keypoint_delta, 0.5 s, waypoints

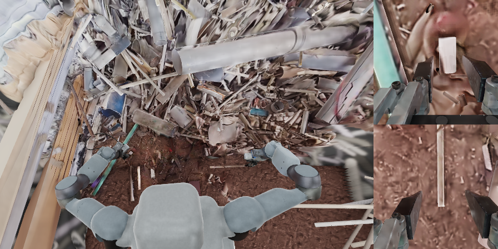R 386 1407 338, -34 94 -2, -5 0 100, 50. L -463 1474 422, 17 94 28, 75 7 -66, 33. Camera 1522, -1 91 41, 100 1 0

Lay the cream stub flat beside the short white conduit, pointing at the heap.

R500500500500500496500500505 L504527506495500503501500497
